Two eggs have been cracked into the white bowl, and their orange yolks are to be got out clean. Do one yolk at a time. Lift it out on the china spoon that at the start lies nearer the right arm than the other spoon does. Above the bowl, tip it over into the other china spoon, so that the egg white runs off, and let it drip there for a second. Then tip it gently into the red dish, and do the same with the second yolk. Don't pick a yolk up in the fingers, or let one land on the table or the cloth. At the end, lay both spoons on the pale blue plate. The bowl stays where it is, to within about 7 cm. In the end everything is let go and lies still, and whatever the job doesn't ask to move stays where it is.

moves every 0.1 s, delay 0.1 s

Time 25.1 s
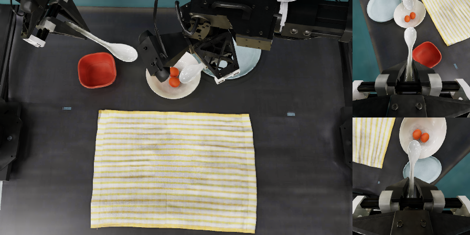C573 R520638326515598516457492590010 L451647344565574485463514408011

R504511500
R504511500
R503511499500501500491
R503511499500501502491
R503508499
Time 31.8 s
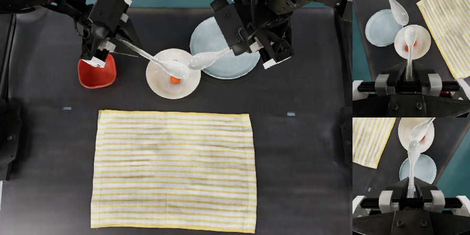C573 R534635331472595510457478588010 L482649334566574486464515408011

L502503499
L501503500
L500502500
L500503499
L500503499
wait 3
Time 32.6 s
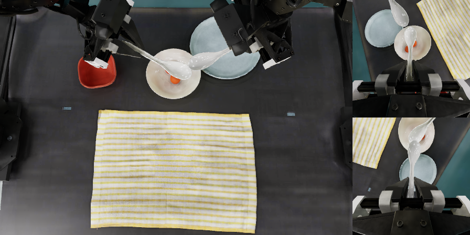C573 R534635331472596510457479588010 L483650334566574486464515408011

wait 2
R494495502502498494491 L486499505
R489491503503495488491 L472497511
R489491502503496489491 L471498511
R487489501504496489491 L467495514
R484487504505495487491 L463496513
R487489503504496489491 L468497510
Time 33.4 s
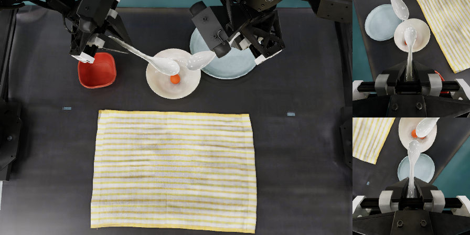C573 R530633332486598512449482584010 L474649337566574485463514408011

R487490501503496489491 L468497511
R487490502503496489491 L469498509
R487490502504496490491 L468498509
R491492500503497494491 L477499507
R492493500503497495491 L481499503
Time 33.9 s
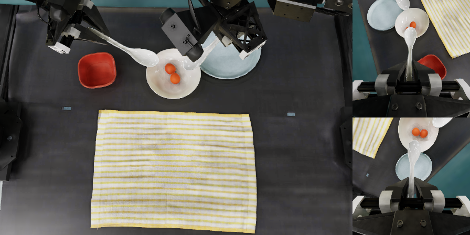C573 R524630333502599515441489580010 L462648342566574486464514408011

R493492502503498495491 L482499503
R493492502503498494491 L482499503
R494493501502498495491 L483499504
R495493500502498496491 L485500502
R495493500502498497491 L486500502
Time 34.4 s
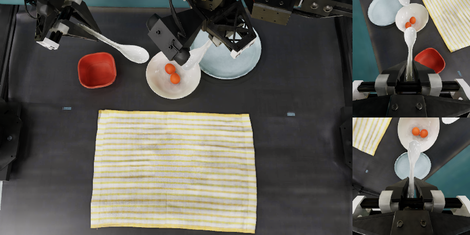C573 R521629333510598518438492578010 L457648343566574486464514408011

R495493501502498497491 L487500502
R495493500502498497491 L487500502
R497493501502498498491 L488500501
R498494500 L491500500
R499494501 L493500499
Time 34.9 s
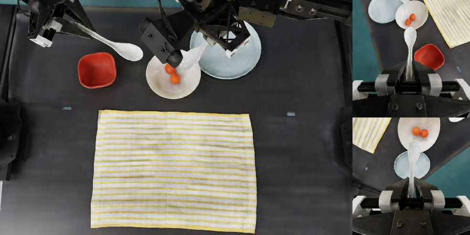C573 R520628333514597519436494577010 L454648345566574486464514408011

R500494500 L495501498
R500494500 L495501498
R500495500 L495501499
R500495500 L495501498
R500495500 L496501500
R500496500 L497500500
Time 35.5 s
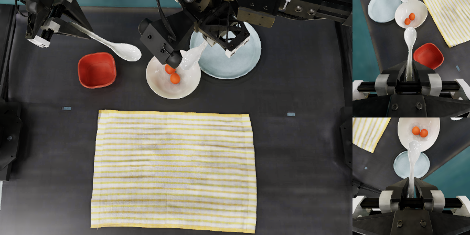C573 R519628333514597520436494576010 L453648344566574486464514408011

R500497500
R500497500
R500497500
R500497500
R500498500
hold
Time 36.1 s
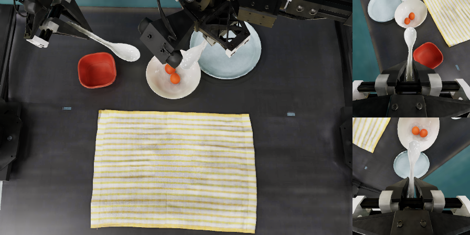C573 R519627333514597520436493576010 L452648344566574486464515408011

hold
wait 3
R501514500499500501491
R503524501
R504530501498500501491
R505522501
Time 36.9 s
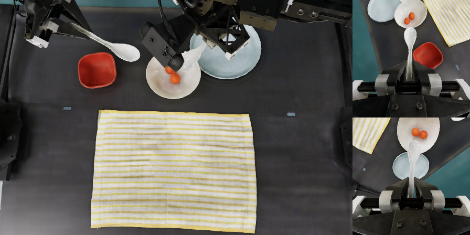C573 R519631333512597520434492575010 L452648344566574486464515408011

R505518502
R506517503
R506518504
R506516504
R506512503
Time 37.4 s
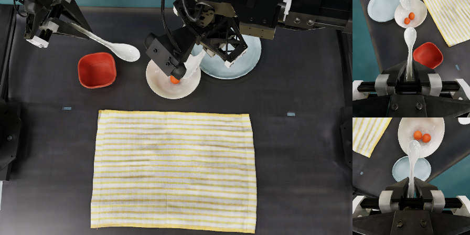C573 R520637332510597520434492574010 L452648344566574486464515408011

R506512503
R504512503
R504513503
R504514504499502500491
R504515503498502502491
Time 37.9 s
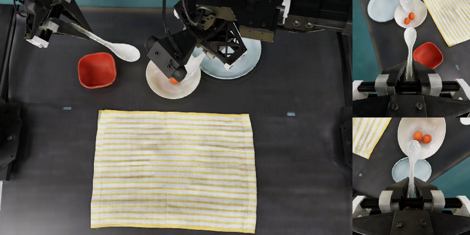C573 R519640332510598520434491574010 L452648344566574486464515408011

R506514503498502501491
R506509503
R505505502
R504505502
R504505502
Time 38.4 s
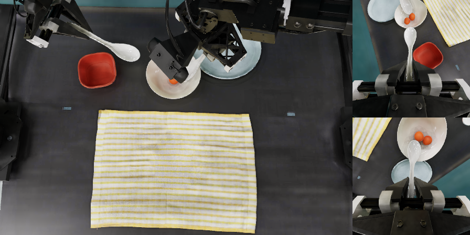C573 R520642333508598519434491574010 L452648344566574486464515408011

R504505502
R504504503
R503503502
R501502501
hold
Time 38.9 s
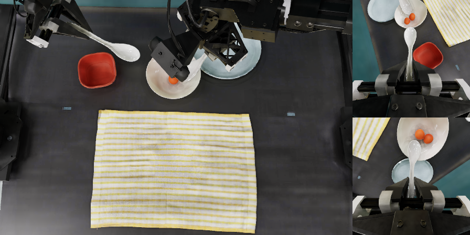C573 R521643333508598518435492575010 L452648344566574486464515408011

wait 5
R499506500500500501491
R497513501501500502491
R497513501501499504491
R497511500500498506491
R498508500499498507491
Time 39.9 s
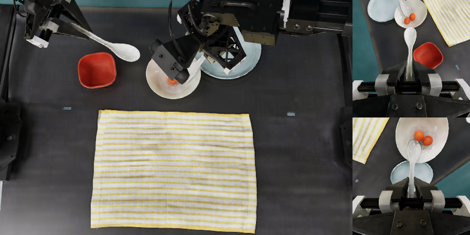C573 R520646333505598519435489575010 L452648344566574486464515408011

R499506500498498508490
R497504498498498507491
R495503497499498506491
R494502496500497504491
R494500496500497504491
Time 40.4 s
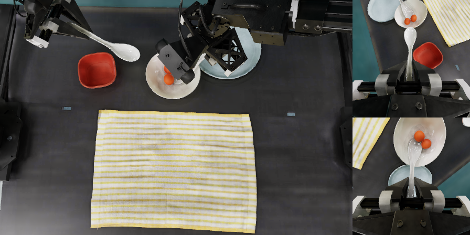C573 R519649334496598517436484575010 L452648344566574486464515408011

R493500495500497503491
R492499495500497502491
R492499495501497502491
R490498494501496503491
R489499494501496503491
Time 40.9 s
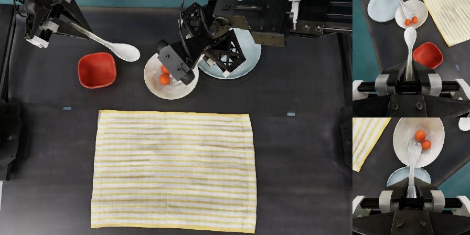C573 R517650333492598517435482574010 L452648344566574486464515408011

R489499493501496502491
R489498493501496502491
R487497493501496503491
R486496493501496503491
R486495494501496503491
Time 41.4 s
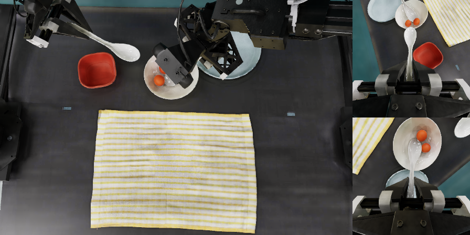C573 R515649332489598518434480572010 L452648344566574486464515408011

R486495494501497503491
R487495494500498502491
R487493494500498503491
R488492494500498504491
R490493495499498506491
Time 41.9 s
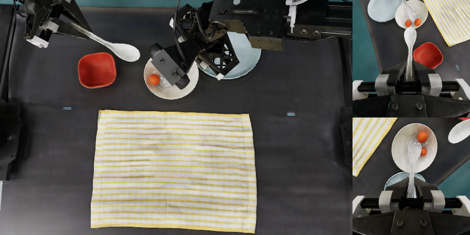C573 R512648331487598518434478572010 L452648344566574486464515408011

R492492496498498508491
R500493498496498513491
R507493502495499517491
R515485507496501513491
R520477509497502507491
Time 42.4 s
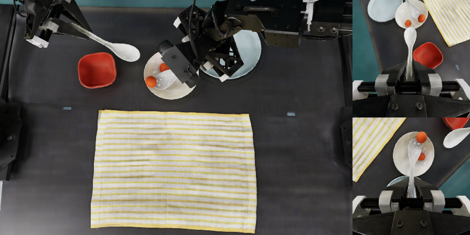C573 R513647330473595512436473572010 L452648344566574486464515408011

R521475507497502503491 L515501495
R522478505497502501491 L529503490
R516485504497502500491 L528502489
R518488504497502500491 L533503487
R521490505497501501491 L535503489
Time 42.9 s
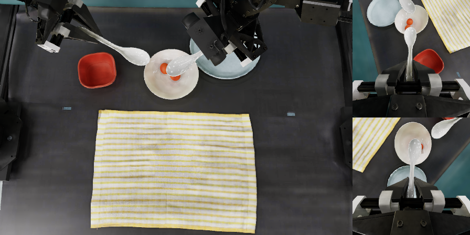C573 R521639333470595509440474575010 L459648342566574486464515408011

R517493504 L531503490
R518494506498502501491 L531503489
R518496504497502500491 L530502491
R519496505497502500491 L530502491
R513497504 L522501492
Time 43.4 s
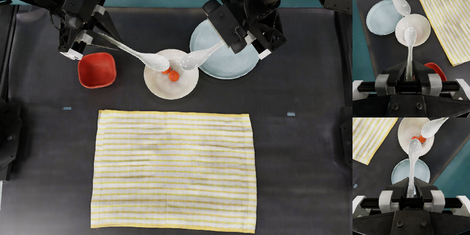C573 R530636336470595506442477578010 L471649338566574487465515408011

R506499501 L519501494
L518501495
R498500498 L518501495
R499500498 L516501495
R498500498 L514501496
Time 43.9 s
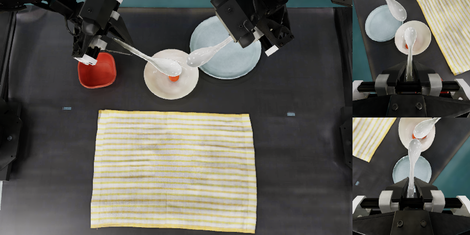C573 R532636337470595506443477579010 L477650335566574486464515408011

R499500498 L513501496
L513500496
L513500496500501499491
L512501495
L509500497
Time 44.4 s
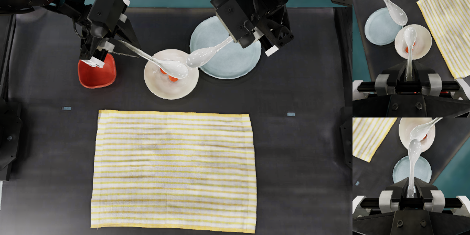C573 R532636336470595505443477579010 L481650334566574486465514408011

L507500498
L505500499
L505499499
L505499498
L505500499
L503500499
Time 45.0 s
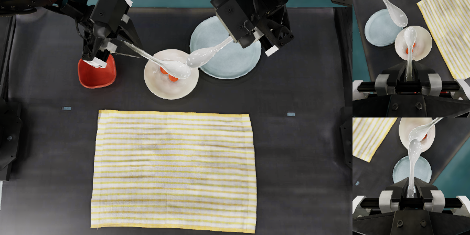C573 R532636336470595505443477579010 L482650334566573486465514408011

L502499499
hold
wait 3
R494496503503496495491 L486499505
R489492505505492490491 L472498510
R487492504505493491491 L470498511
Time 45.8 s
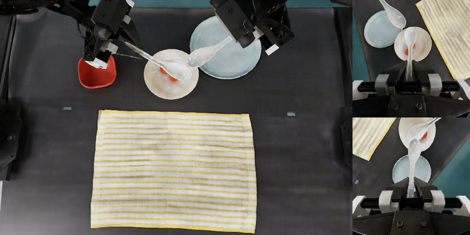C573 R532635337473596506440478577010 L482650334566573485463515408011

R484492504506492490491 L465496513
R482491505507492488491 L461497511
R484492504505493490491 L467497509
R483492503506493490491 L465497510
R481491505507492490491 L463497510
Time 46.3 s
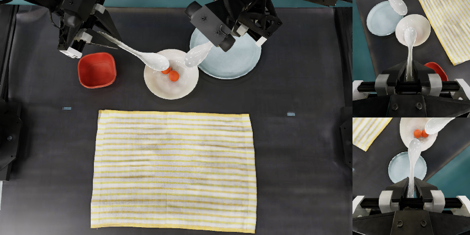C573 R527632339487598512428483567010 L469649339566573486463515408011

R483492503506493491491 L467498509
R485493502505493491491 L469498508
R486494502505494492491 L473499505
R487494502505494493491 L474499504
R488494501504495494491 L477500503
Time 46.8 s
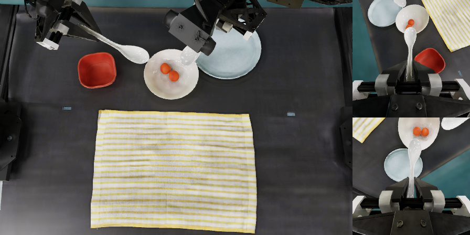C573 R521630340499598518420488559010 L457648343566574486463515408011

R490495501504495495491 L481500502
R490495501504496495491 L488501499
R489495501504496495491 L493501498
R489495501504496495491 L495501497
R489494499504495495491 L495501497
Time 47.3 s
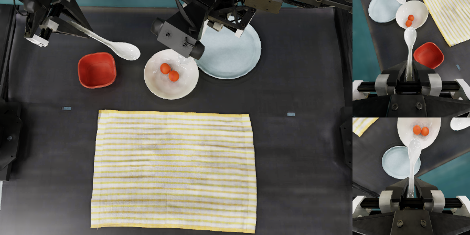C573 R518628341506597522416492554010 L452647345566574486463515408011

R489494500504495495491 L495501498
R490495501504496496491 L496501498
R493495500503497498491 L497501499
R495496500 L498501499
R497496500
